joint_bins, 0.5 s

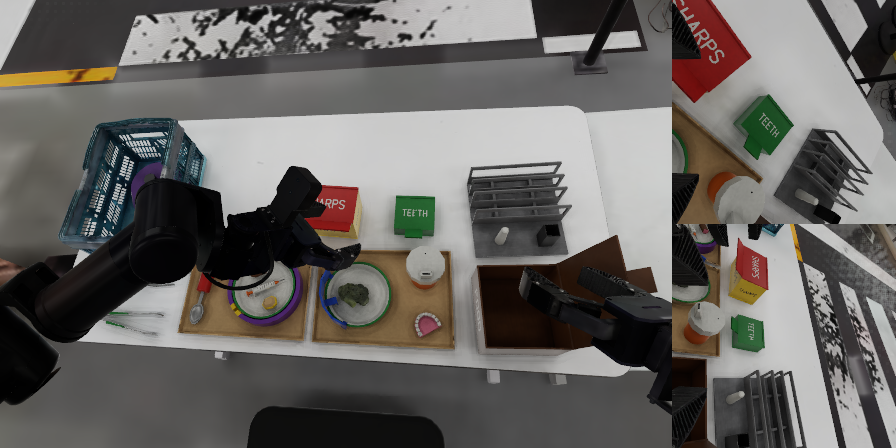R joints 51 -42 -59 -129 -85 59 11, 319 -395 284, 66 39 -64, 12 -90 -42, 84. L joints -42 21 -57 -104 64 63 27, 444 -94 166, 42 -50 -76, -76 -65 0, 94. Camera 143 -205 858, 41 16 -90, 4 -99 -16

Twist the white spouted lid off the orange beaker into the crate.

128 128 128 128 128 128 128 222 131 124 99 138 89 83 92 248
